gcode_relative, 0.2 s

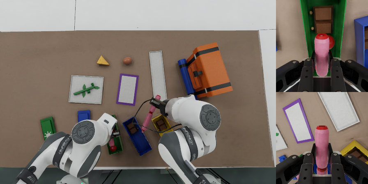R 481 -88 138, 17 33 -93, -41 -83 -38, 26. L 318 142 73, -21 -5 -98, 22 -97 0, 25. Camera 450 -11 870, 12 1 -99, -1 -100 -1

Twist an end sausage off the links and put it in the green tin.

T1 G91 G1 X0.0 Y0.0 Z0.0 A0.0 B0.0 C0.0 S0.0
T2 G91 G1 X0.1 Y0.8 Z-6.1 A0.0 B0.0 C0.0 S0.0
